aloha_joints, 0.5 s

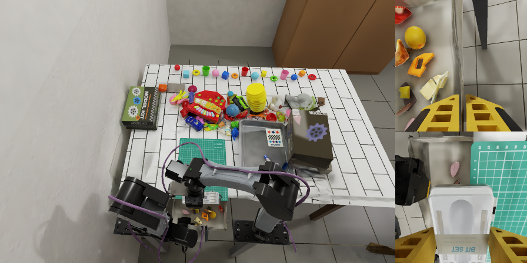R joints 68 94 63 -58 -2 -24, 100 33 65, -2 3 -100, 100 4 -2, 46. L joints -105 95 2 31 -21 -7, 7 27 -72, 24 -51 -83, -96 -2 -26, 2. Camera -177 14 946, 55 2 -83, 6 -100 1
[-1.836, 1.659, 0.030, 0.536, -0.368, -0.117, 0.02, 1.192, 1.639, 1.092, -1.009, -0.027, -0.413, 0.49]

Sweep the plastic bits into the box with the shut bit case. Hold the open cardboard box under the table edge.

[-2.054, 1.684, 0.129, 0.371, -0.458, -0.335, 0.01, 1.085, 1.575, 1.075, -1.047, -0.022, -0.373, 0.00]
